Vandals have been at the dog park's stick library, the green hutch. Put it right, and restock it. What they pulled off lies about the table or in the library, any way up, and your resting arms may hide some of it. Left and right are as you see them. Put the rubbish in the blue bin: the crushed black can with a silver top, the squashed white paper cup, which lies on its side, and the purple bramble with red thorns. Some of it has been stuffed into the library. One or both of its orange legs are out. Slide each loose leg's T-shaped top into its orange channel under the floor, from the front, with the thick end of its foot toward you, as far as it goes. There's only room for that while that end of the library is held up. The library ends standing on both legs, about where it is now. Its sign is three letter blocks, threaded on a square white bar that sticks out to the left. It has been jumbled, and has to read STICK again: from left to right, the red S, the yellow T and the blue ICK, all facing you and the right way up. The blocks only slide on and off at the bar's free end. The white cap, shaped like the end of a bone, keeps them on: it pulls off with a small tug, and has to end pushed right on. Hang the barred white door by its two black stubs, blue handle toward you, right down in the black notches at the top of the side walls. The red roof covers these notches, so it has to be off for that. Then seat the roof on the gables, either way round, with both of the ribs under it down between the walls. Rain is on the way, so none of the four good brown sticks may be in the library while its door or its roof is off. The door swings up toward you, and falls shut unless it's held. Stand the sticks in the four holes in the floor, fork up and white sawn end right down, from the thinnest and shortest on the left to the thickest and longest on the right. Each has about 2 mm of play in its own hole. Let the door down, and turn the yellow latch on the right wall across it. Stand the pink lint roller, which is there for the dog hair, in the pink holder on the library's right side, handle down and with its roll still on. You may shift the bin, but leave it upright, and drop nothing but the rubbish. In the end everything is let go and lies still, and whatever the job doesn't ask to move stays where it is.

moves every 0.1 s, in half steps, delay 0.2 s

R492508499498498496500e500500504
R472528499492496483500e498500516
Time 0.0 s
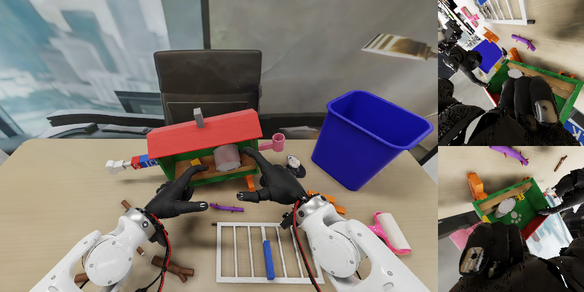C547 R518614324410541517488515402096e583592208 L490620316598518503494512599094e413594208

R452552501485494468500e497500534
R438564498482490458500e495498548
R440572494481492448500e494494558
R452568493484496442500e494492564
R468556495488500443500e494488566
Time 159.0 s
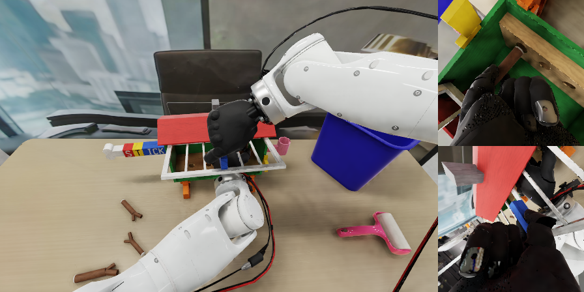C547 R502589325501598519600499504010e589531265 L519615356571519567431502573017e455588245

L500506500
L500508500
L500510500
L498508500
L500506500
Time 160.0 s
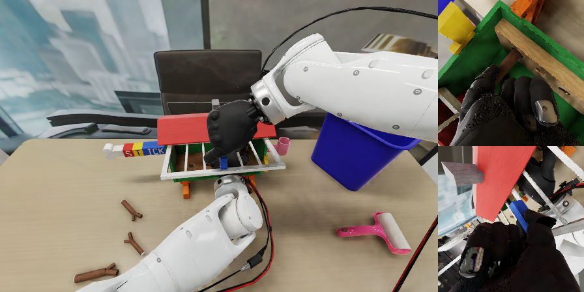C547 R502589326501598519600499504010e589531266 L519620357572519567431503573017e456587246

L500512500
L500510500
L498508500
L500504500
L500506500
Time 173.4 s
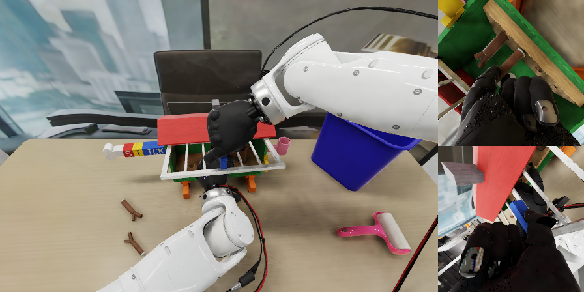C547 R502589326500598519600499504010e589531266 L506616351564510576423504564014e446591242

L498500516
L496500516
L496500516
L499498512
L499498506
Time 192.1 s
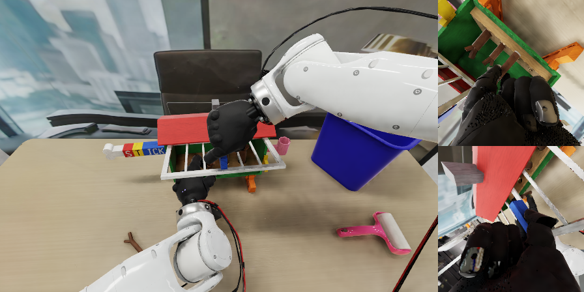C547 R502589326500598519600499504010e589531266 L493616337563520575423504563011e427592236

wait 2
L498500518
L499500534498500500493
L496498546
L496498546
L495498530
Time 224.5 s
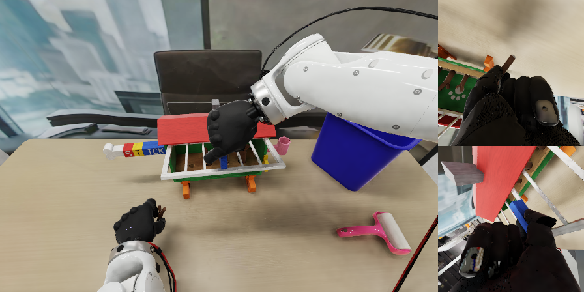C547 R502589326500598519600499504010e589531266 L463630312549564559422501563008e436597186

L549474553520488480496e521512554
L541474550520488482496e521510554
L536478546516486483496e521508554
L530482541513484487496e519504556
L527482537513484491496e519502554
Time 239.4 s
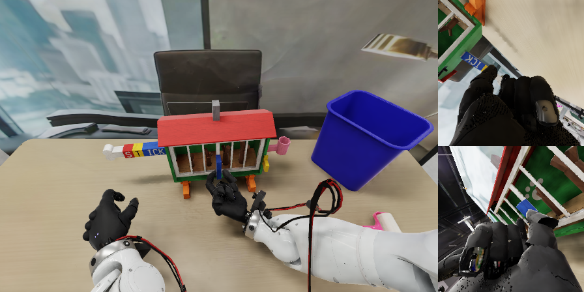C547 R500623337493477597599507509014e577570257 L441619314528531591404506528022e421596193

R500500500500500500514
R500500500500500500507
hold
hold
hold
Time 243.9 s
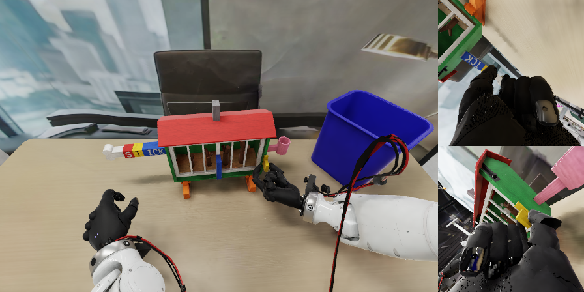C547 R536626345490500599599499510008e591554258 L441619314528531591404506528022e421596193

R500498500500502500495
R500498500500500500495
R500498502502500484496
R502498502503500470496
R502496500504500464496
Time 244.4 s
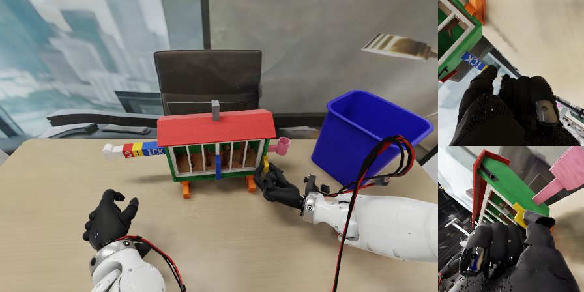C547 R536626345491500600599495509008e592553257 L441619314528531591404506528022e421596193

R500496498504500464496
R500496498504500464496
R500496498504498464496
R500496498504498464496
R498496498504500464496
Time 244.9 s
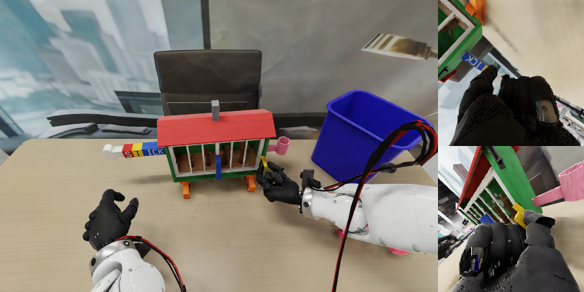C547 R537626345491499600592462508008e596544258 L441619314528531591404506528022e421596193

R498496498504500464496
R498496498502500464496
R498496498502498464496
R496496498504498464496
R496496498504500464496
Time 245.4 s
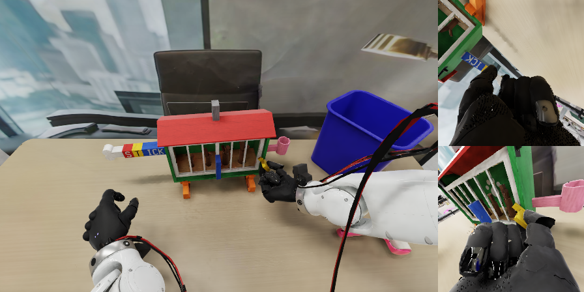C547 R537625345491500600574434507008e595536261 L441619314528531591404506528022e421596193

R496496498504500464496e467460525
R496496498504498464496e461458528
R496496498504496464496
R496496498504498464496
R494496497504498464496
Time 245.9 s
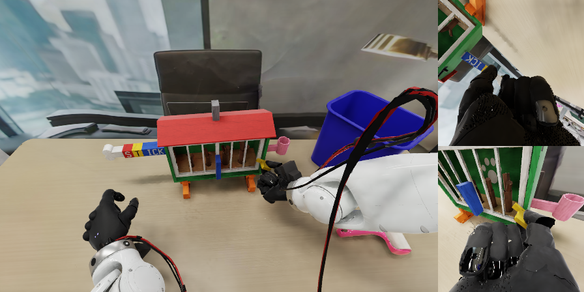C547 R538625345491500600549413504007e588528266 L441619314528531591404506528022e421596193

R494496497504498464496
R494496497504498464496e441472526
R494498497504498464496e435474526
R494498497504498462496
R494498497504498464496
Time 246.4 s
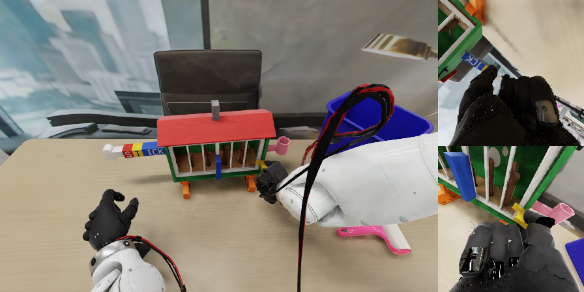C547 R538624345491500600517402501007e577522271 L441619314528531591404506528022e421596193

R492498497504498464496
R492498497502498478514
R494500499501498494507
hold
hold
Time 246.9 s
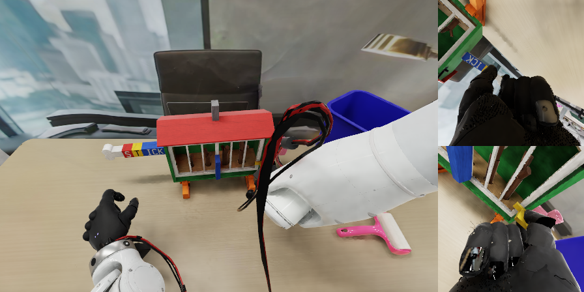C547 R537624345491500600495400499011e566520274 L441619314528531591404506528022e421596193

hold
R500498500500500500514
R500498500500500500514
R502498500500500500507
hold
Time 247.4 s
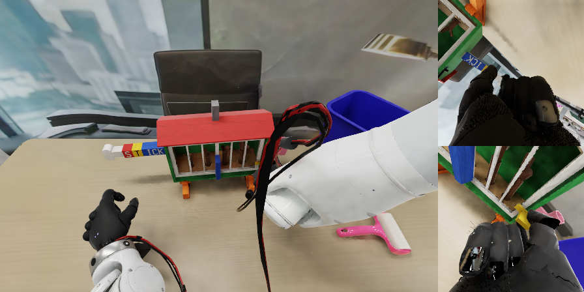C547 R537624345490500600495400499021e566520274 L441619314528531591404506528022e421596193

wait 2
R503500472
R505502446
R506486440
R507466450
R488456461e495456493
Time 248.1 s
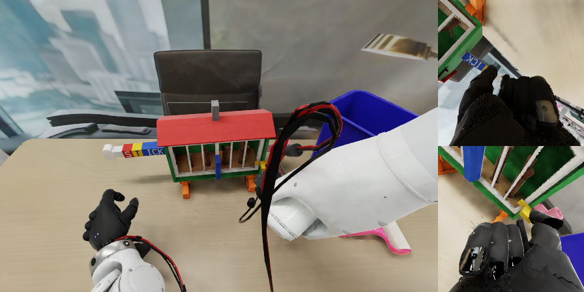C547 R538623337490500600495400499022e567517274 L441619314528531591404506528022e421596193

R469460463e478462498
R455462463
R455462463
R472478477
R489492493
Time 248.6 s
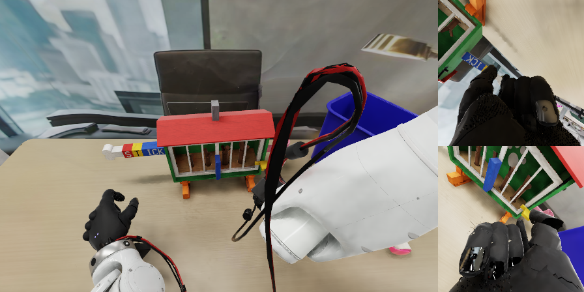C547 R531613327491500600495400499022e567510272 L441619314528531591404506528022e421596193

hold
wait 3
R504502500500502500500e502500500
R516506500496508502500e508500499
R534512497491516505500e519498496
R555518495487522509500e527498493
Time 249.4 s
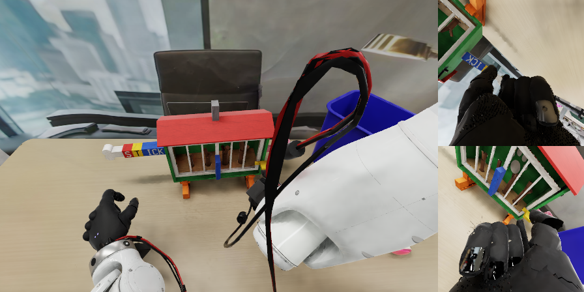C547 R531613326493501600495400501022e568508272 L441619314528531591404506528022e421596193

R569522493485528511500e535498489
R582526486483536514500e544500486
R587530478480542518500e550500483
R589532473480548522500e554500479
R588534464479552528500e557500473
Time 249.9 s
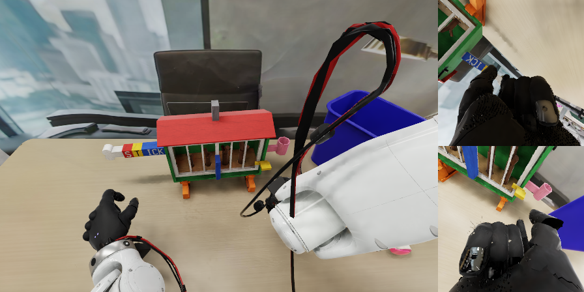C547 R549619321520518596510402516022e576508269 L441619314528531591404506528022e421596193

R583534458479556532500e561502468
R575532455480560536500e564504464
R563530454484564541500e566506458
R554526457488568545500e567508454
R544522462489570547500e565510450
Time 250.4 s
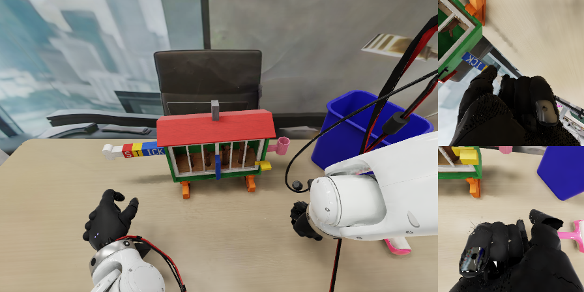C547 R567629309555548569550416519022e591509260 L441619314528531591404506528022e421596193

R539516470493572548500e562514446
R532512479497574548500e560516442
R531508489501574548500e556518439
R534502499505576547500e552520437
R540498506508576545500e549522434
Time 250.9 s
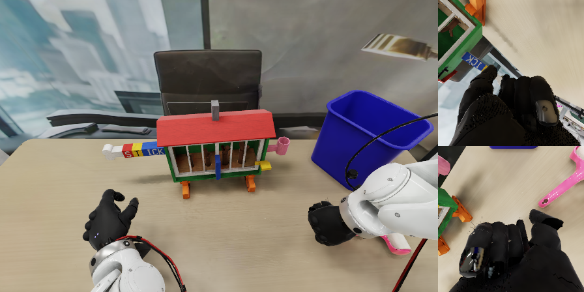C547 R574633301556579526583448477022e606513247 L441619314528531591404506528022e421596193

R547496511510576543500e543524434
R555498511510574539500e537526435
R561498510511572535500e532526437
R565498508511570531500e526526440
R570502505509566529500e522526444
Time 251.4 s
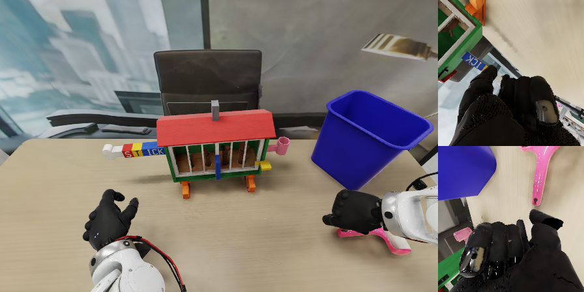C547 R585632304530595502560483422022e617518231 L441619314528531591404506528022e421596193

R572504499508562525500e517526447
R569506493506556521500e515524451
R563508490504548517500e510522457
R556510487505542513500e507518465
R546510486503534510500e505516472
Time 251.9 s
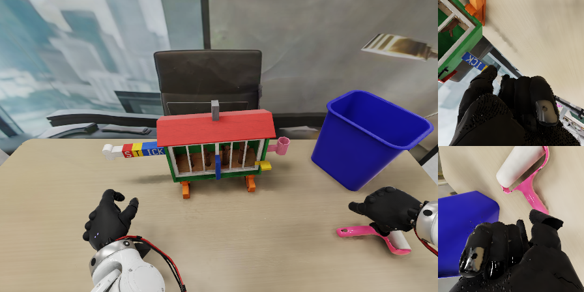C547 R601632304507600499514498401022e621524219 L441619314528531591404506528022e421596193

R533510487501524508500e504512478
R523504494502514504500e501508488
R510504497e501502494
R506502499
R504502496
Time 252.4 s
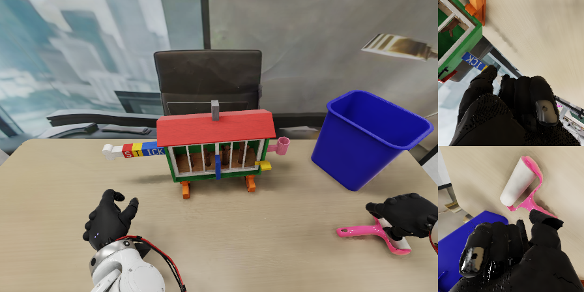C547 R608633303501600500495500400022e622527214 L441619314528531591404506528022e421596193

R504502496
R502502498
hold
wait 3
R502522500500500500521
R502542500500500500521
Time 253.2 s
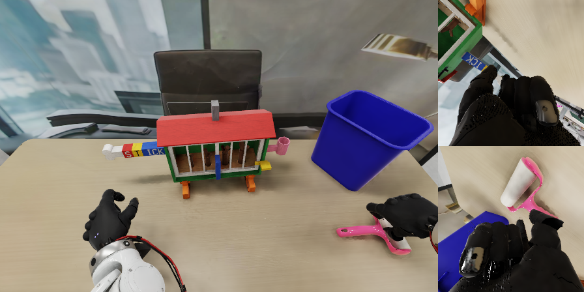C547 R608633302501600500495500400022e622527216 L441619314528531591404506528022e421596193

R501554494498498498510
R501554494
R499538494496498498487
R498522496498498500487
R500508502500500500464
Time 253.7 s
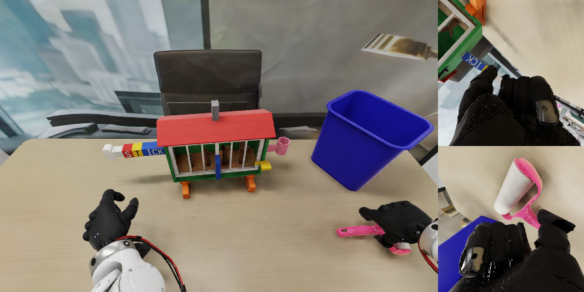C547 R609644302501600500495500400038e619527227 L441619314528531591404506528022e421596193

R500502500500500500469
R498500502500500500484
R498500500500500500484
R498500500500500500484
R500478500
R500454500
R499440506
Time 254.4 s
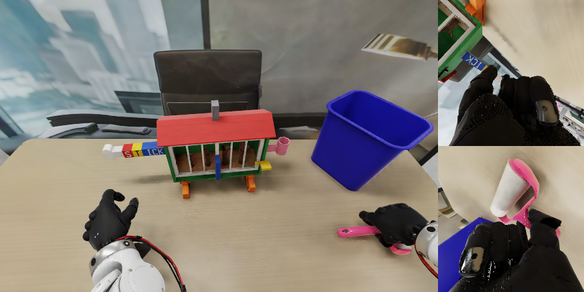C547 R609644302502600499495499400019e619527226 L441619314528531591404506528022e421596193

R497438508
R497460508
R495482510
R498496504
hold
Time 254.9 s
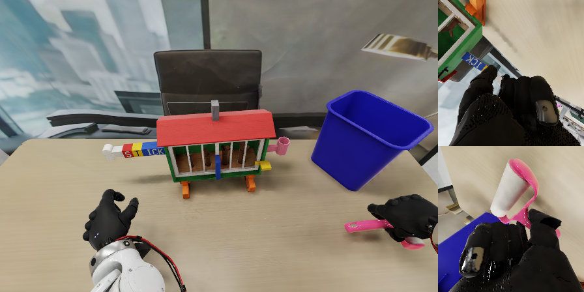C547 R609634302501600500495500400019e622527213 L441619314528531591404506528022e421596193

hold
R476478502507490491490
R454456501512480481490
R437444506516480483490
R437440512518482484490
R441440510518480482490
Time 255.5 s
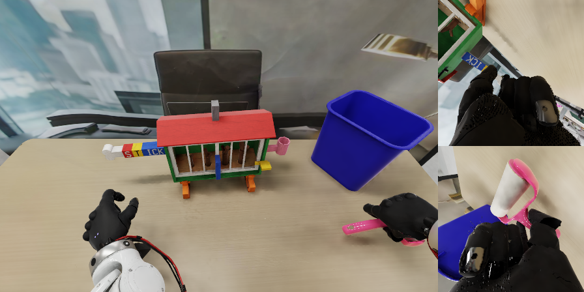C547 R602628302513599506507505400019e622532204 L441619314528531591404506528022e421596193

R440446502514478481490
R442448498514478481490
R442446500514478479490
R442450498512478479490
R440448500514478479490
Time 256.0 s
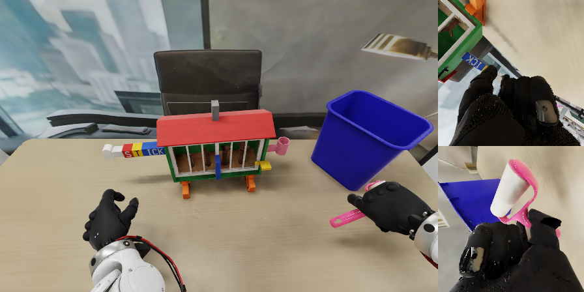C547 R587613303529593524528516405019e622538196 L441619314528531591404506528022e421596193

R442448500514478479490
R440448500514478479490
R442448500514478479490
R440448500512476479490
R464470500507486489490
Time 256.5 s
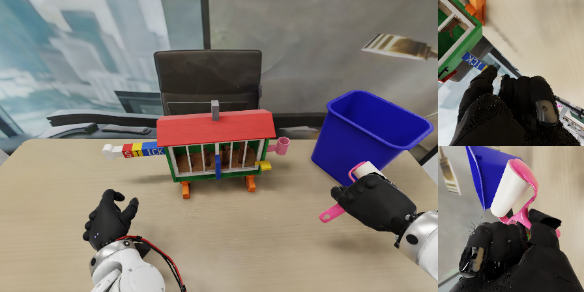C547 R573600303541581542550519415019e622536196 L441619314528531591404506528022e421596193

R488490501
hold
hold
R507500507500500496490e501496506
R524500524503496486490e502486518
R543496550509490475490e504474539
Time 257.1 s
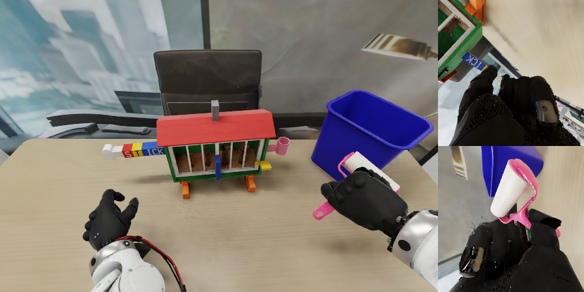C547 R569596304542577547556519419019e622534200 L441619314528531591404506528022e421596193

R553492576511484467490e502466559
R549486599512480463490e498466578
R531482618514476461490e493472596
R503476633516472463490e483484607
R472476638517470470490e473502612
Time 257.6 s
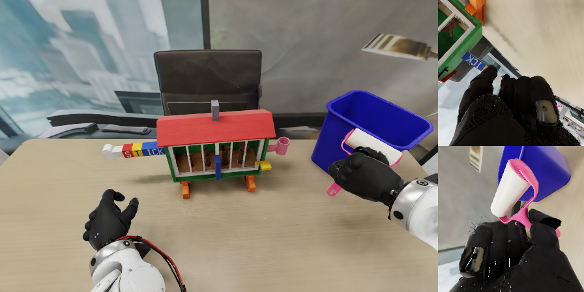C547 R579593325553558562572508431019e621530214 L441619314528531591404506528022e421596193

R447484633514472475490e465520609
R428496622512474483490e458536602
R419504605509478493490e453546590
R423516585506482499490e453552572
R433520564504488500490e457552554
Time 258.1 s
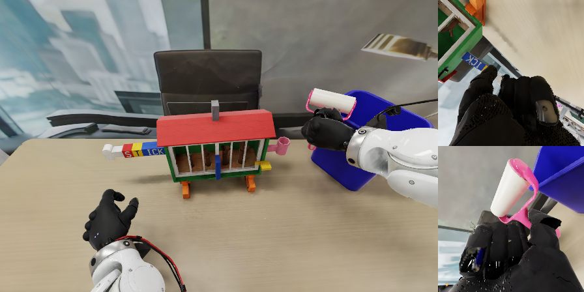C547 R565589357545538581587500452019e614533239 L441619314528531591404506528022e421596193

R452520543502492502490e466542537
R471516525e478526520
R491508511e491512507
R496502502
hold
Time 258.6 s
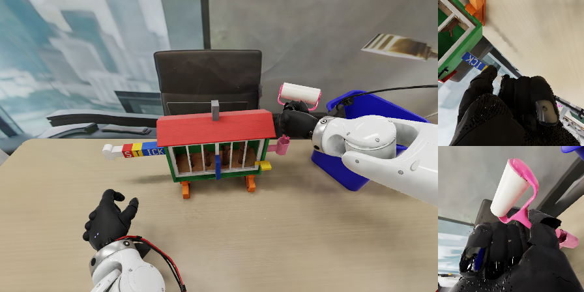C547 R555593367539537584591501458019e606541249 L441619314528531591404506528022e421596193

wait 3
R500504500506502501490
R502508500510504497490
R500518498506502499490
R496520498
R500516500
